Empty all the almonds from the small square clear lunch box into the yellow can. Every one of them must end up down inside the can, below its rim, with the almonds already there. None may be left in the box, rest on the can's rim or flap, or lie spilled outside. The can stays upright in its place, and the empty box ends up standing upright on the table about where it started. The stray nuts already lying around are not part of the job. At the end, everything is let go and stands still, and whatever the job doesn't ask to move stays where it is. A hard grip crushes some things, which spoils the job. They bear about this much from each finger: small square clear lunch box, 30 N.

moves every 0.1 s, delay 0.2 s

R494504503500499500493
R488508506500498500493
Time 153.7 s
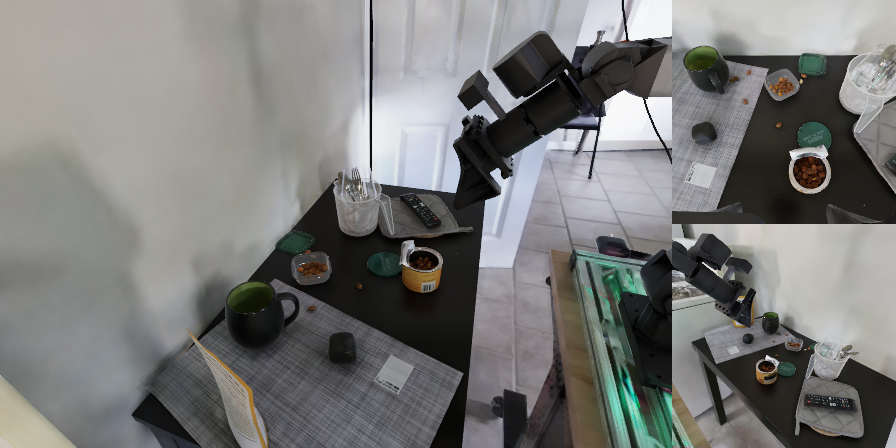C533 R548581386433568529538497592074

R479518510500495500491
R472529512500493498500
R471537513499492495500
R473542513498491494496
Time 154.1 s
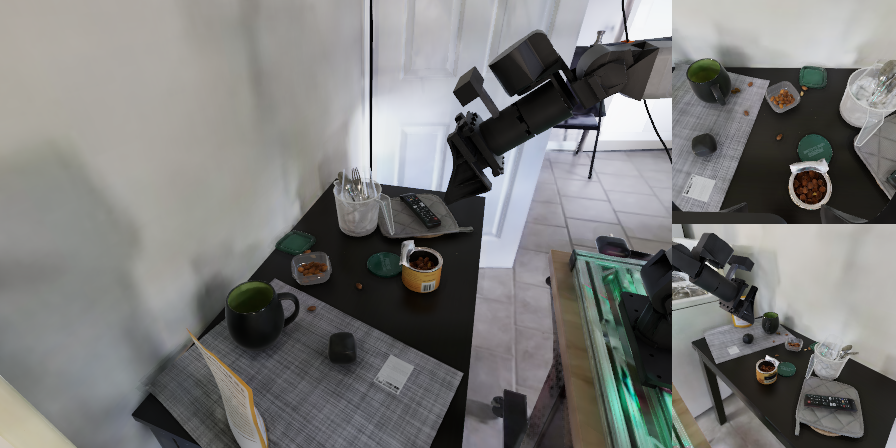C533 R541580389428563530536497593055

R472542513498490495492
R470540514498490496500
R479532508498491496500
R478530508499491497491
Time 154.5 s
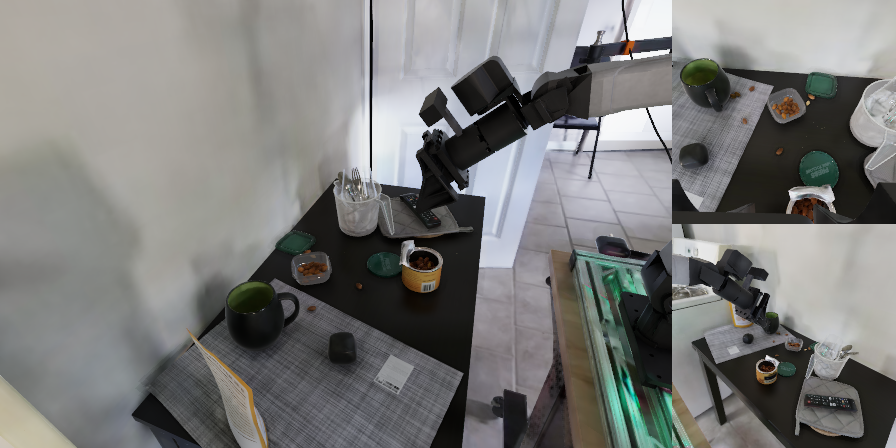C533 R531590394427564524529496596055

R473527511499490498494
R468532514499490498500
R478531510499492497500
R479533508499491497491
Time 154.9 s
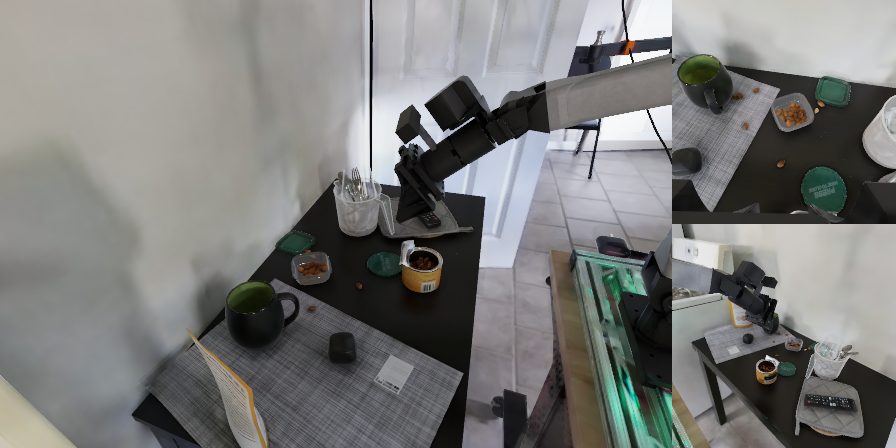C533 R522597397426564518521496598048

R474531510499489498493
R468534513500488499500
R478533509499491498500
R479535507499490497495
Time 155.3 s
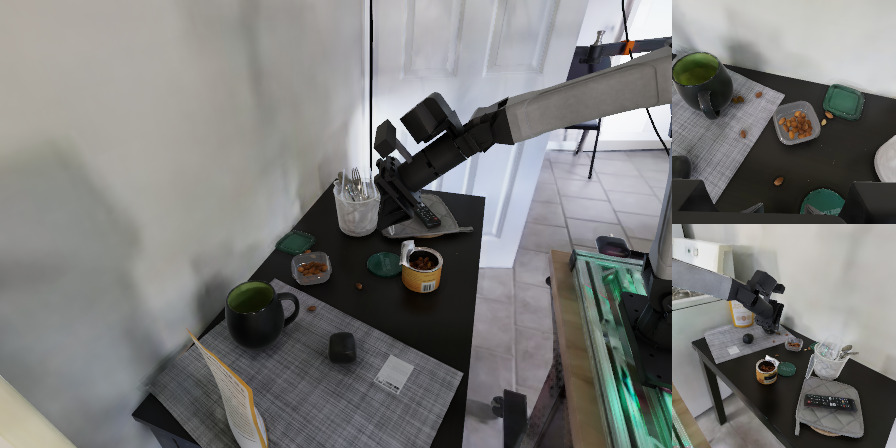C533 R513603401424564512512495599040

R475534508499488498500
R472534510500488499500
R480534507499489498500
R484532505499491498500
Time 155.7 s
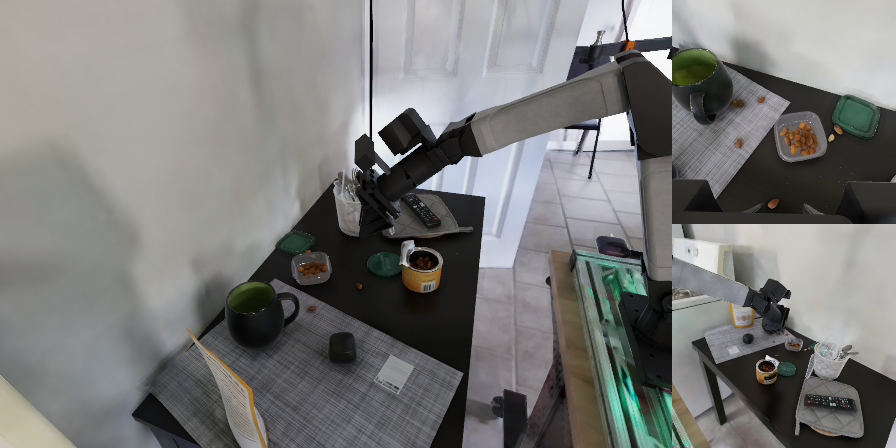C533 R503611404423564504501494600035

R486528504499493498500
R487526504499494498500
R490526503499495498500
R493525502498496498500
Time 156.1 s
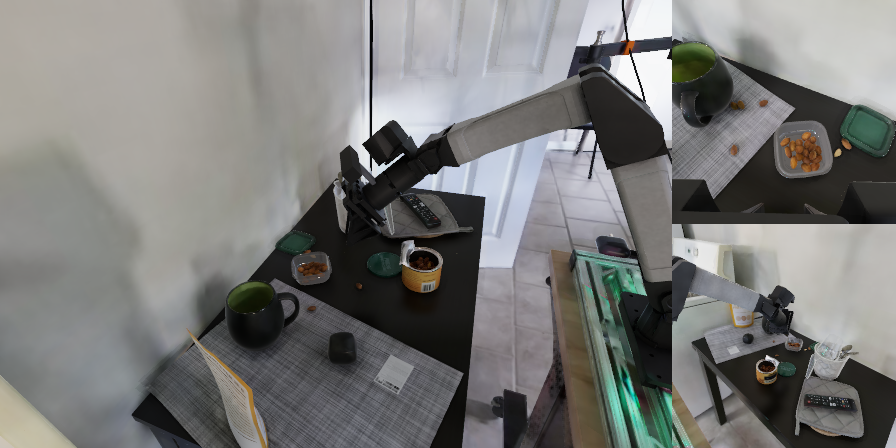C533 R498615405422563500495493600035

R494525502498497497500
R494524502498497497500
R495524502498497497500
R496525501498497497500
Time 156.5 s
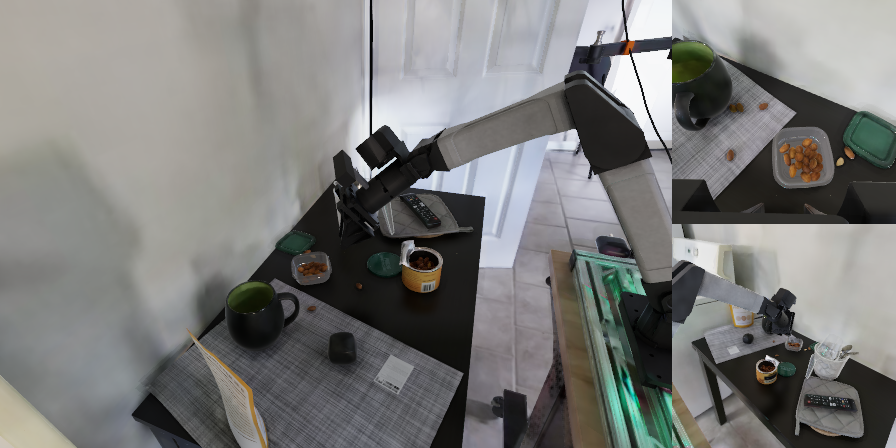C533 R495617406422563498492493599035

R498525500498497497500
R500524500498498497500
R501521500498498497500
R501520500498499497500
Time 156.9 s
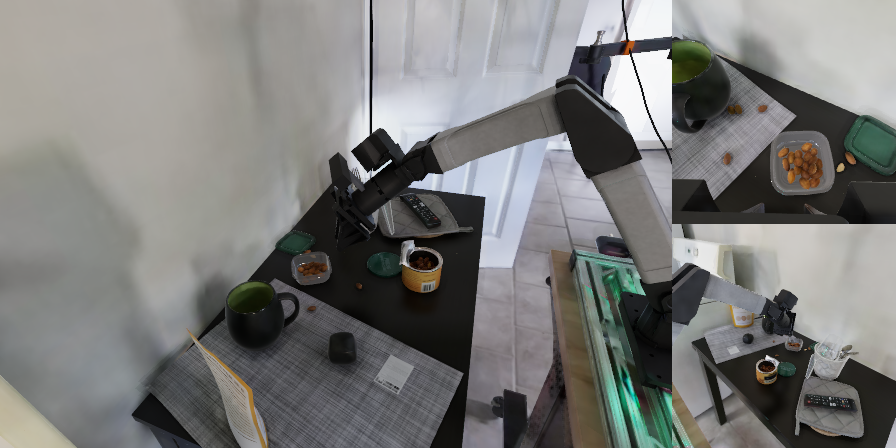C533 R494619406422563497491493599035

R501520500498499497500
R502520500498499496500
R502518500498499497500
R502511500
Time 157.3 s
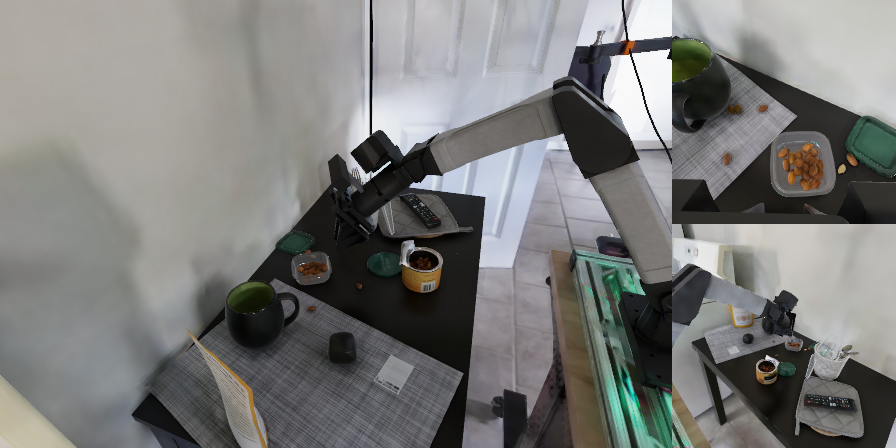C533 R494621406423563496490494599035

R502503501
hold
hold
hold
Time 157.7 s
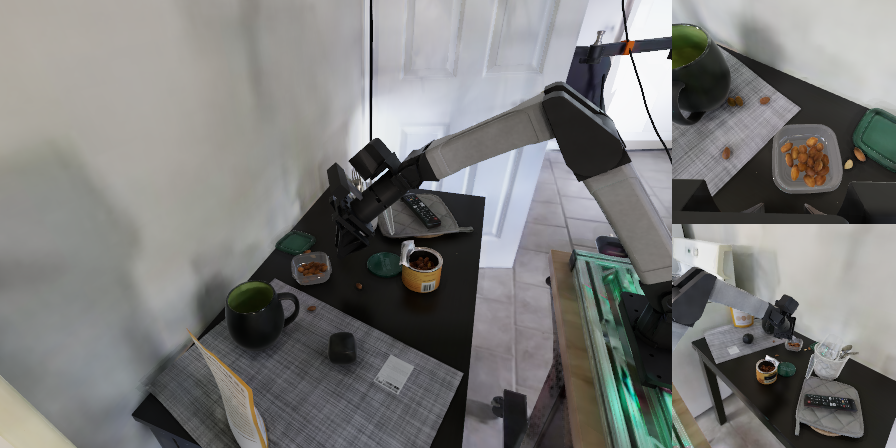C533 R494624406424564495489495599035

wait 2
R488503493499499504500
R475505486499498508500
R465511482498497510500
R462519478495497508500
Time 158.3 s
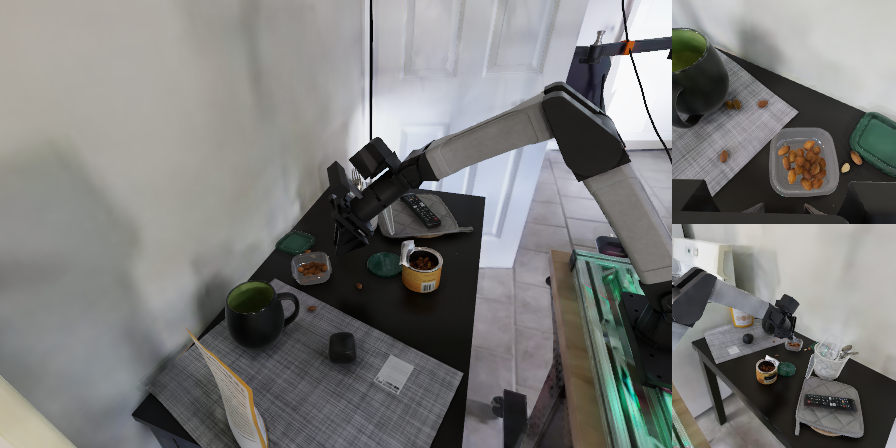C533 R490622407419559496489492599035

R469517478494497506500
R474514483495498503500
R475510488496499502500
R478509492
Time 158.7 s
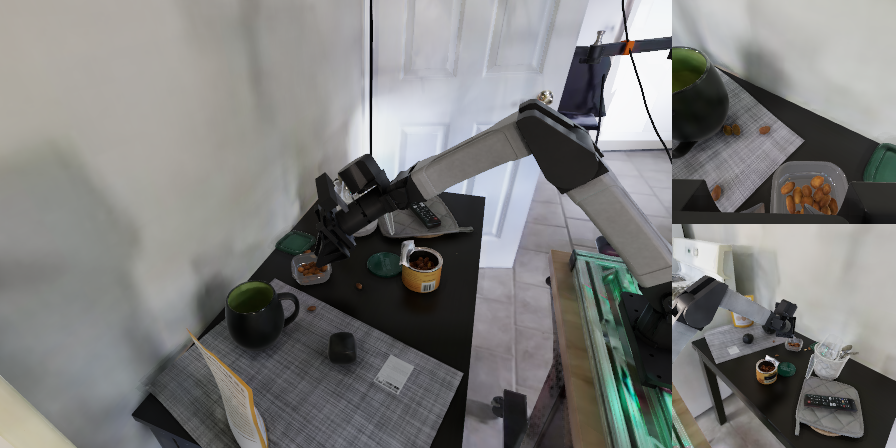C533 R481628403416553492486493599035

R484514491
R491518491
R494518492
R495512492
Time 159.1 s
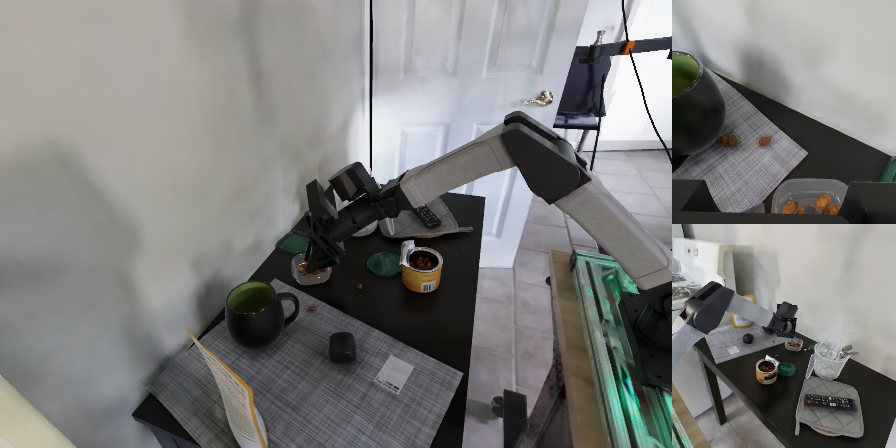C533 R476632403415552491486494599035

R497511494
R497511495
R498513495
R500514496
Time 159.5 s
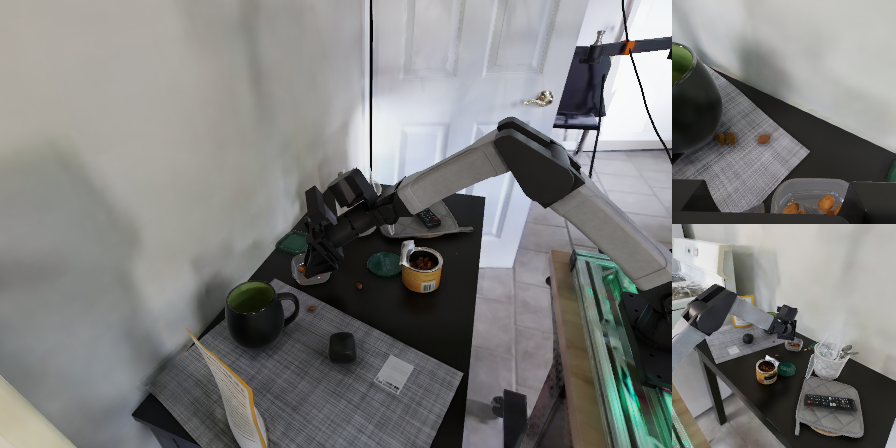C533 R475634403414551491486493599035

R500513497
R500513496
R500513494
R501512493
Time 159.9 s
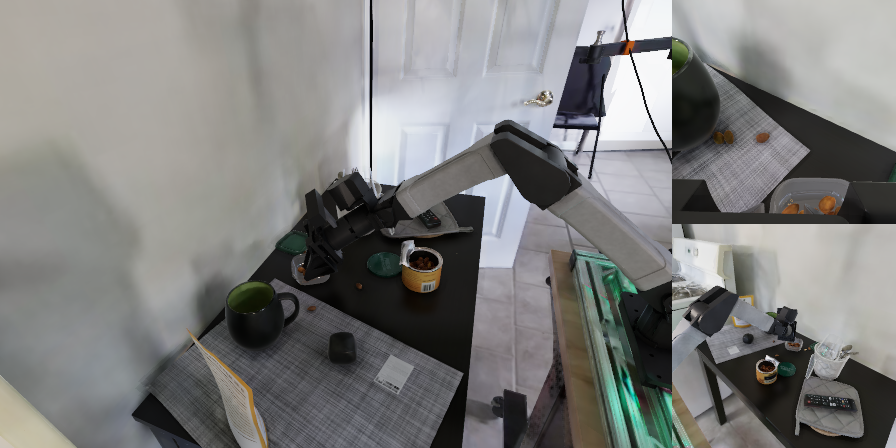C533 R475635403414551491486493599035

R501510493
R501510493
R501510493
R501510493
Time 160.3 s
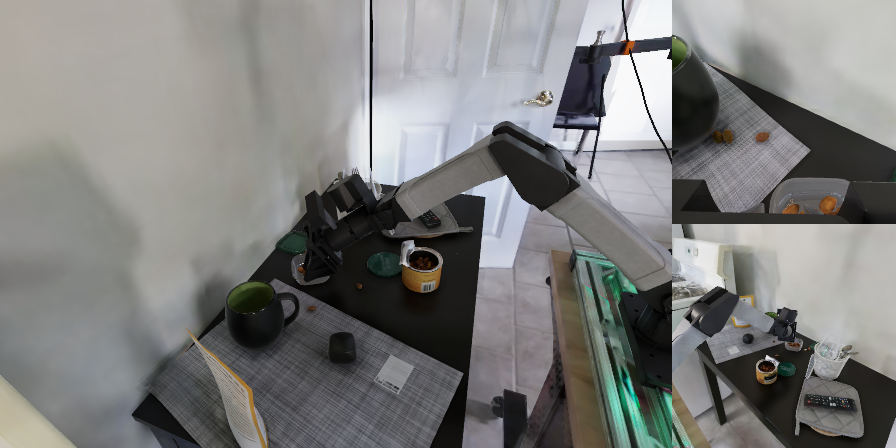C533 R474636403414551491486493599035

R502510495498501498500
R503509496
R502506497
R502505497
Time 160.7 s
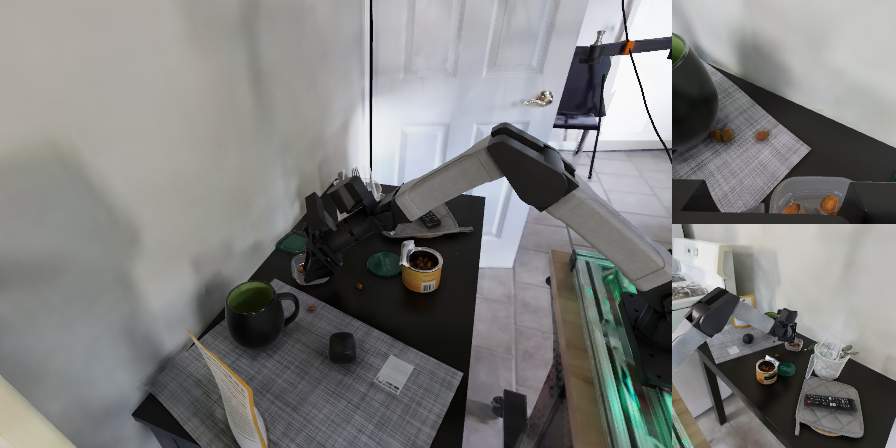C533 R474637403414551491487494599035

R502504498
R502504498
R501503499
hold
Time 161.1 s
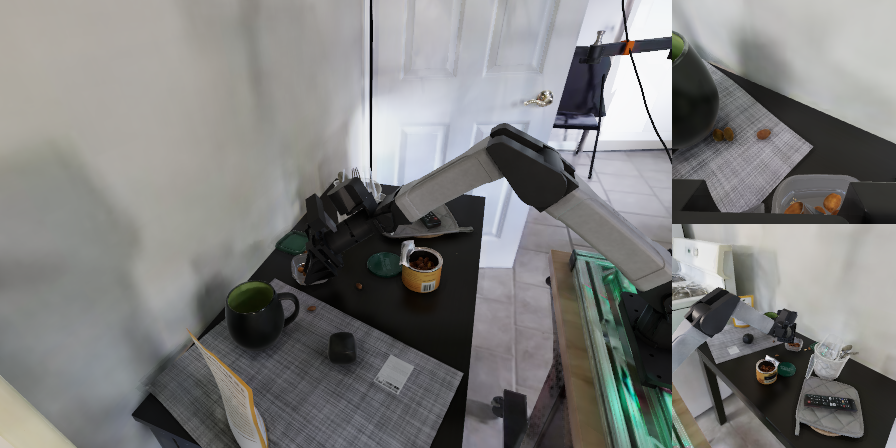C533 R475638402415551491486495599035

hold
hold
hold
R500499501500500500495
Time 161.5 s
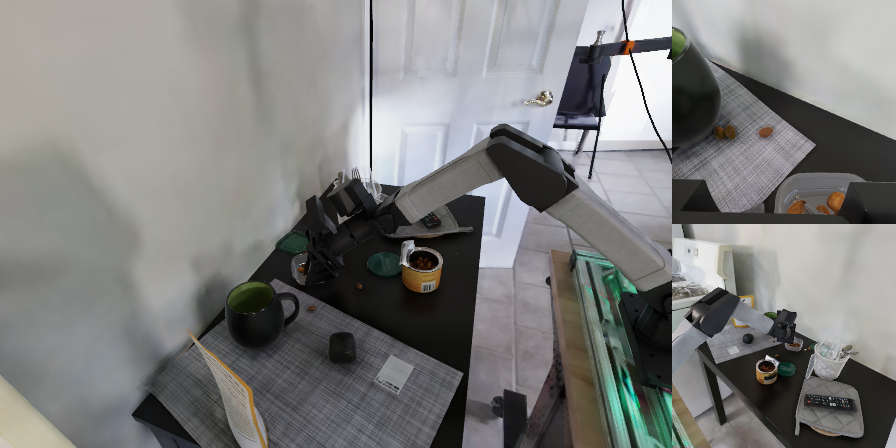C533 R475639402415552491487495599035

R500499501500500500495
R500499501500500500491
R500499501500500500491
R500499501500500500495
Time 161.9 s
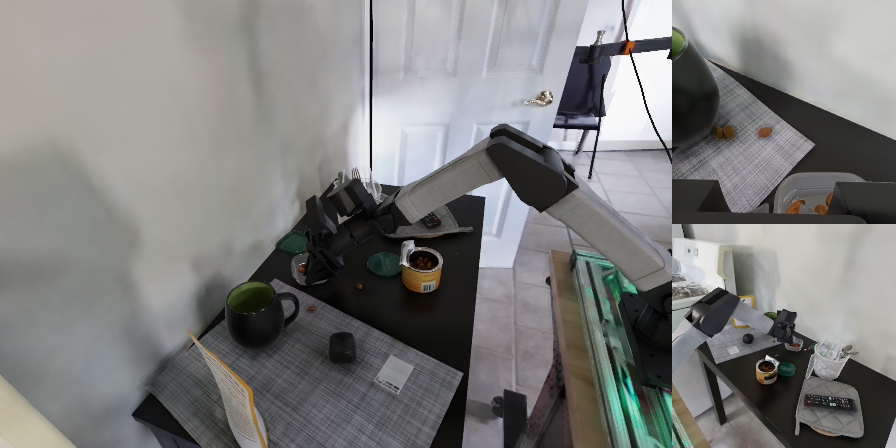C533 R475639402415552491487495599027

R500499501500500500493
R500499501500500500491
hold
hold
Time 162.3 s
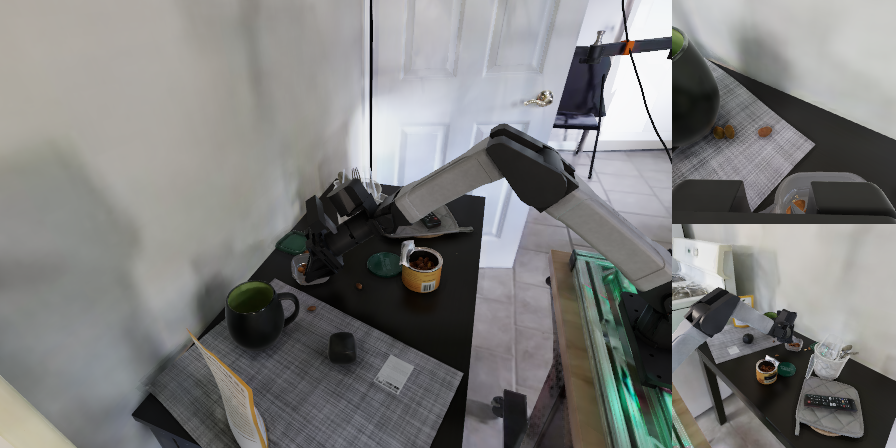C533 R475639402415552491487495599004

R500499501501500500494
hold
hold
R499498501501500500505
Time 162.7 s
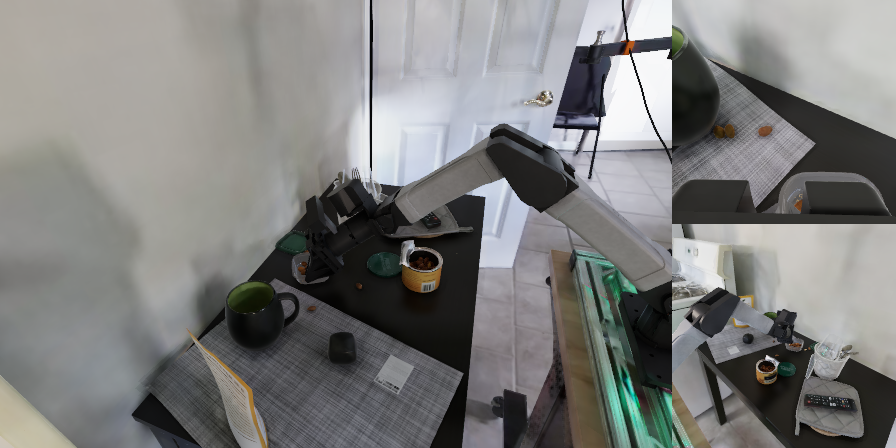C533 R475639402415552491487495599003

hold
R499498501
R498497501
R498497501500500501496
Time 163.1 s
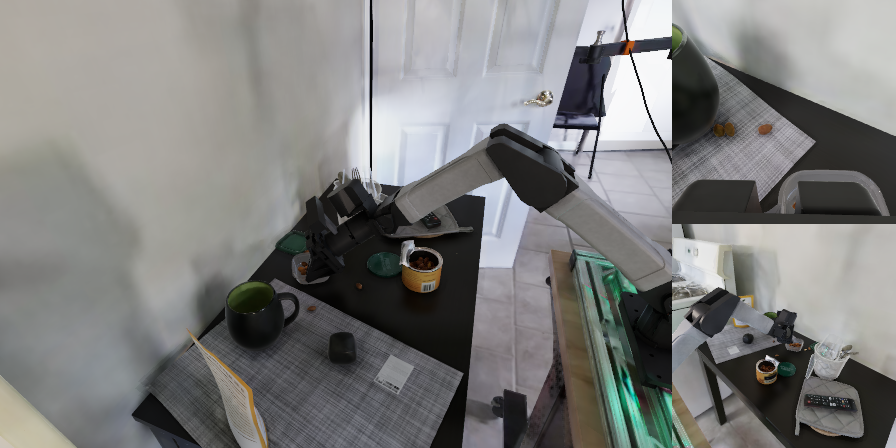C533 R476639402415553491487496599004

R498497500
R498497500
R498498500
R498497500
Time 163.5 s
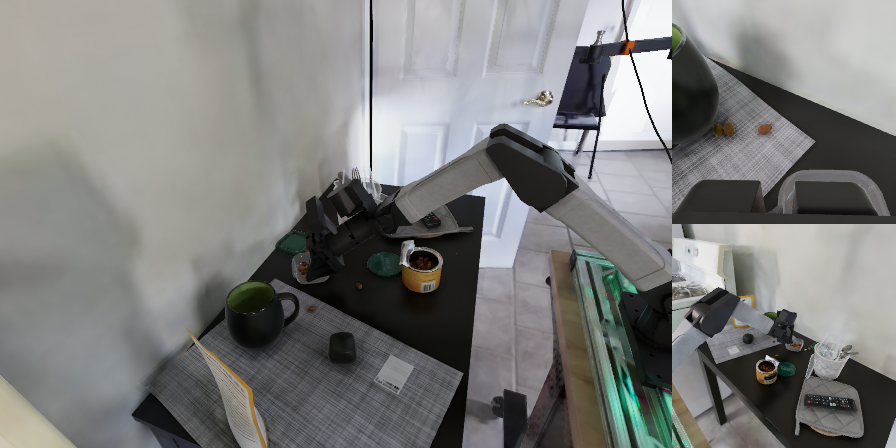C533 R476639402415553492487496599001

R498493501501499502505
R497489501
R495476501502499504500
R493464502503499507500
R496450502500504506500
R498436502497509506500
R501428502494515506500
R503426502492520507500
R508435499490522505500
R516450496487523501500
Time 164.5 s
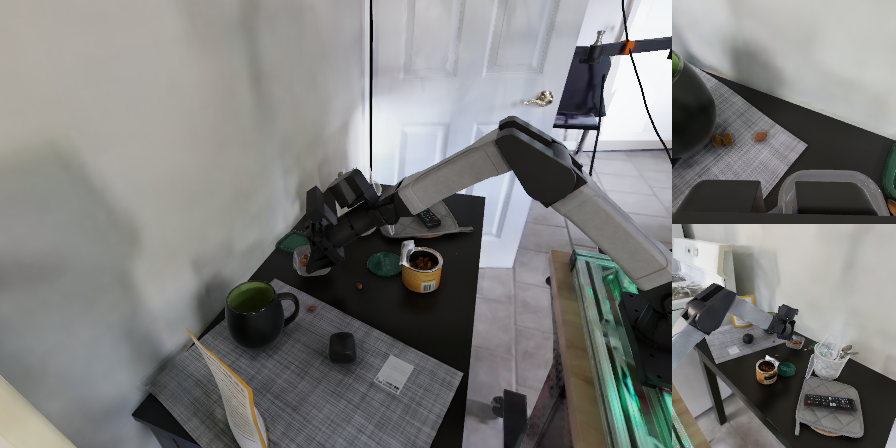C533 R475628403414551499498499600001

R521463495486523499500
R524467496486524499500
R525465496486524500500
R525461497487525502500
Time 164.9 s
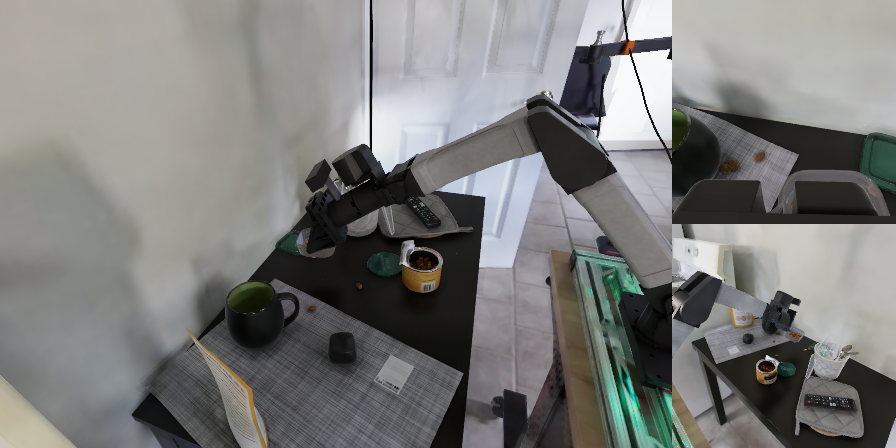C533 R480619402416553511519511598001

R526459496487525503500
R527460496487524502500
R529464495487524502500
R529467495487524502500
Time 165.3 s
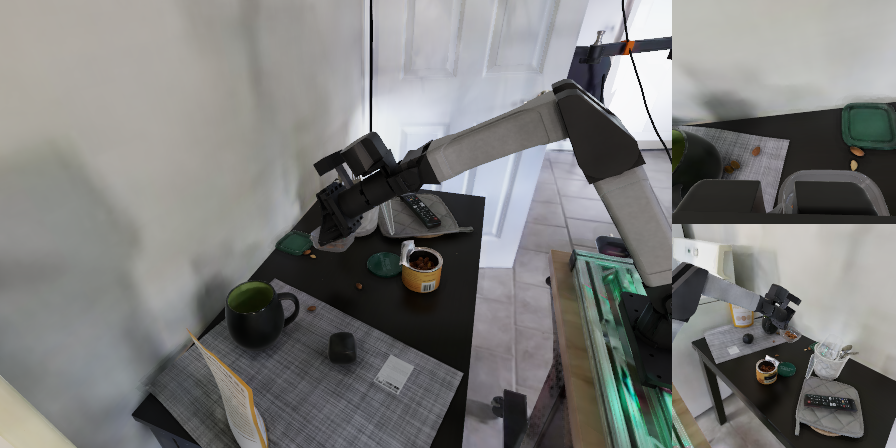C533 R487613401422558523542522588001

R531470495487525502500
R531472494487525503500
R531474494487525503500
R531476494487524503500
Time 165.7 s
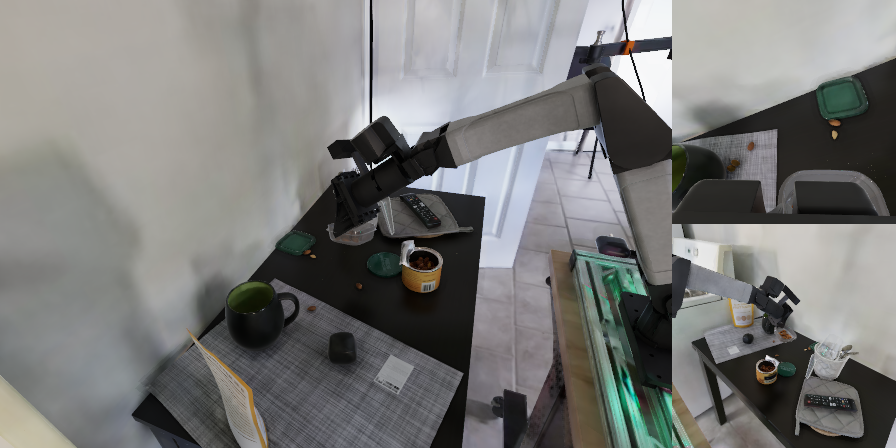C533 R497607400431564533563531571001

R531478495487524503500
R531481495488524503500
R530484495488525503500
R530486494488525503500
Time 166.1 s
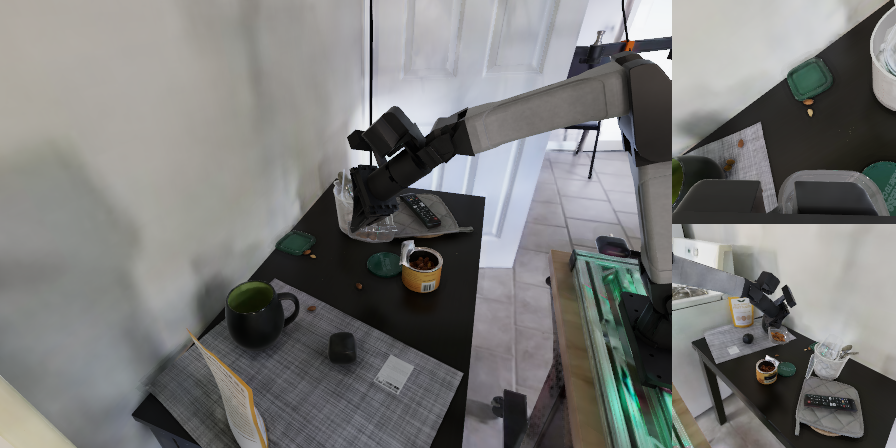C533 R506605399441571539578537550001

R529490494488525503500
R528492494488524504500
R519490496492518504500
R518492496492517504500
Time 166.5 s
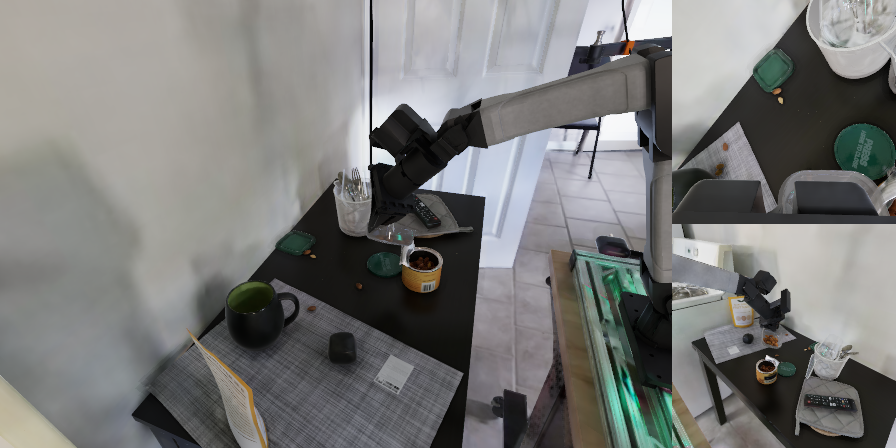C533 R513606397452577543588540527001

R517494496493516504500
R518495496493515503500
R515493497495512503500
R513492497496511503500
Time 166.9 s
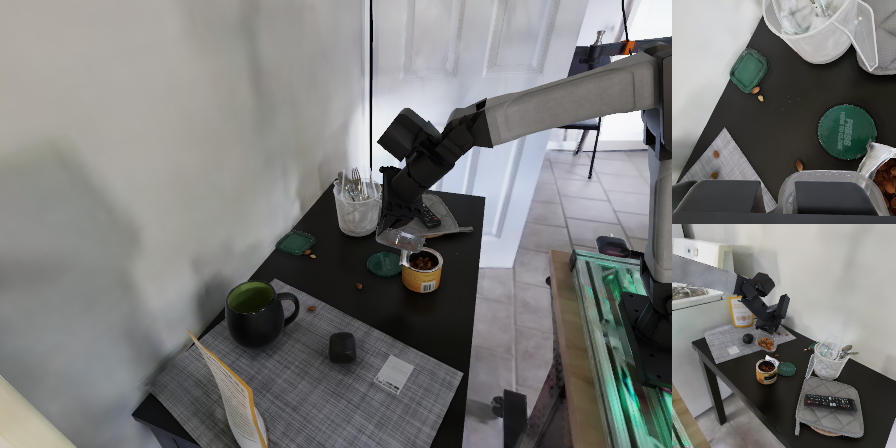C533 R516607396458580543591540513001

R513493497496510503500
R514494497496510503500
R514495497496510503500
R514495497496510503500
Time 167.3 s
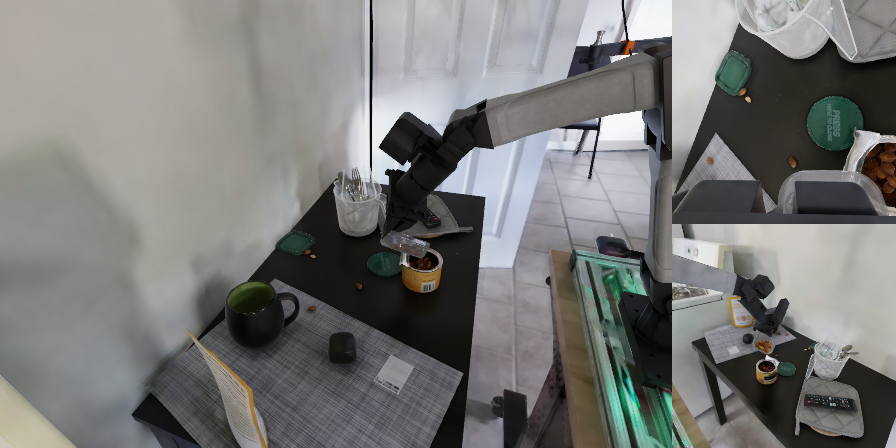C533 R518609396462582543591541504001

R512493497497508503500
R510491498498506503500
R509489498499504503500
R509489498500503503500
